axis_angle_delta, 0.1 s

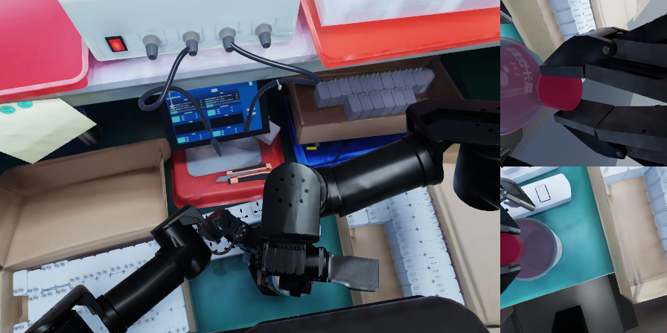R 191 -53 204, -5 -16 -99, -96 29 0, 31. L 191 -57 124, -60 -71 -36, -76 64 0, 107. Camera 167 51 918, 35 -5 -94, -14 -99 0

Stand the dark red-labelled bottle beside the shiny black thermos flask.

right position: 0.0 -0.1 -0.3; rotation: -0.73 -0.06 -0.68 0.3; gripper: 0.0
left position: -0.1 0.1 -0.2; rotation: 0.07 0.93 0.35 0.2
